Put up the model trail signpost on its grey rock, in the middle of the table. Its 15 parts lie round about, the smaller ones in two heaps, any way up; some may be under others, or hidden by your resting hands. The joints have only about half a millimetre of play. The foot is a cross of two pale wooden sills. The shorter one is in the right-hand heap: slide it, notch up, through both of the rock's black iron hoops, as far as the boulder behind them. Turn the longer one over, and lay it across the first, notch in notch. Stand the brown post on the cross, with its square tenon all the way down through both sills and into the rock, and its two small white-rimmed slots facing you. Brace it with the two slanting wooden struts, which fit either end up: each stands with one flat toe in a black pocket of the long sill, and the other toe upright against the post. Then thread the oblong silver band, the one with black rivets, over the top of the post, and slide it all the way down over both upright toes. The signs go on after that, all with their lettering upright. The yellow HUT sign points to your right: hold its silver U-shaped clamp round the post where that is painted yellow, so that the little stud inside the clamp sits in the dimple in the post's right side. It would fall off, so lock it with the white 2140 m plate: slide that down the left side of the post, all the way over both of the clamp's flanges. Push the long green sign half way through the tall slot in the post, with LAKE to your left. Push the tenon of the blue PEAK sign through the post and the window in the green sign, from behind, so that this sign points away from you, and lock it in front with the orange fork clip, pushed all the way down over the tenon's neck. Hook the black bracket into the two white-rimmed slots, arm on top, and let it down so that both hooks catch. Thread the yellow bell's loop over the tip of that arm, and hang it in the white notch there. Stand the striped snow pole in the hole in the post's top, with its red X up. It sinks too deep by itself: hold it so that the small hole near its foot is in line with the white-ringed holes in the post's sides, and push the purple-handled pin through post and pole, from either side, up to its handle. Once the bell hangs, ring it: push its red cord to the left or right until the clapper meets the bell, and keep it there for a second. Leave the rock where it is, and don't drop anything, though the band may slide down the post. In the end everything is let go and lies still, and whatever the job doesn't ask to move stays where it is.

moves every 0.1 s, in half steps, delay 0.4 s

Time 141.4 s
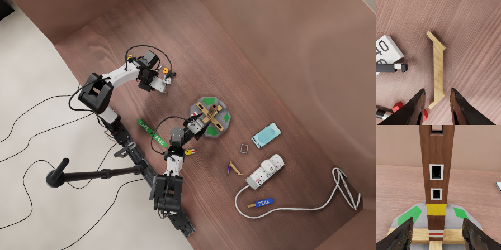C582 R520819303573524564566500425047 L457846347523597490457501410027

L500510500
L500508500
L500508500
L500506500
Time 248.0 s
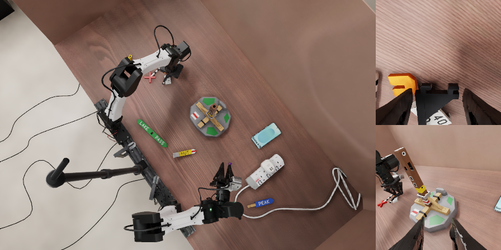C582 R538797249514519597592534480024 L477850367496600501591504458052

L500500500500502500480
L500500500500502500489
L500500500500502500490
L500500500500500500490
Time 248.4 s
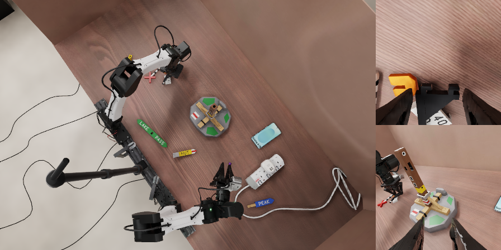C582 R538797249514519597592534480024 L477850367496600501591505458047

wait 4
L511472509506500494490
L521442519509500489490
L521432515509500489490
L521422511507502490490
L524422499508500492490
L530420492507500490490
L537446476506498492490
L536474462502496496490
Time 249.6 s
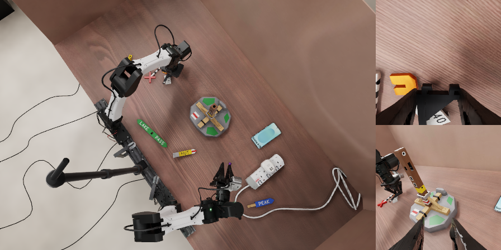C582 R538797249514519597592534480024 L478848367495600501591505458042

L528486464500494496490
L534492456500492496490
L541498448498490496490
L535500450498492496490
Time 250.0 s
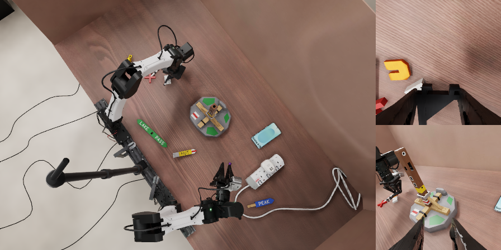C582 R538797249514519597592534480024 L480845363494600500590505456042

L537504450498492494490
L533508452498490494490
L533508452496490494490
L524504463496492496490
